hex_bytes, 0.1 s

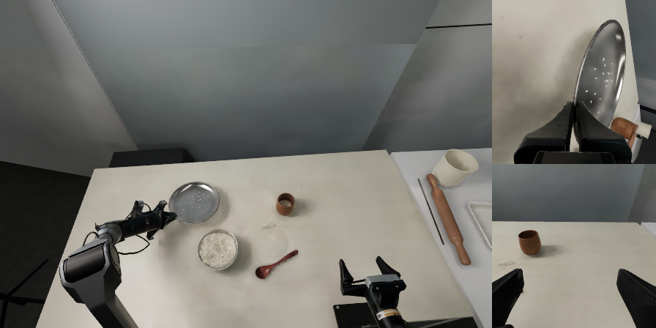R 308 744 240, -8 27 96, 100 2 8, 100. L -291 866 455, 56 62 54, 43 -78 45, 4. Camera 914, -2 78 63, 100 2 0

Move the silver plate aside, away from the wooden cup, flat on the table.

80080080080080080000088877A7687F68627ADFFF
